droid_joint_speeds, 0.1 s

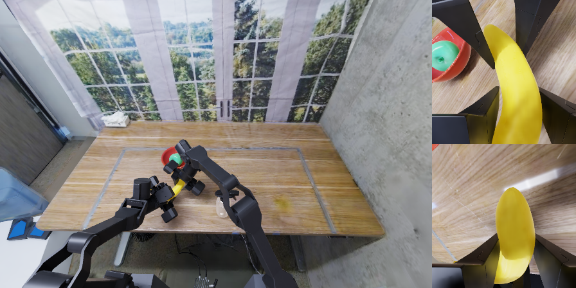R joints 37 137 124 -60 -22 67, 382 123 82, -2 46 -89, -45 -80 -40, 26. L joints -8 81 30 11 17 48, 348 154 74, 69 -38 -62, -71 -55 -44, 31. Camera -64 -42 797, 71 0 -71, 0 -100 0

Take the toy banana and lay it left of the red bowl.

[-0.02, -0.05, -0.03, -0.01, -0.01, -0.01, 0.25, 0.02, 0.00, -0.01, -0.02, 0.01, -0.01, 1.00]
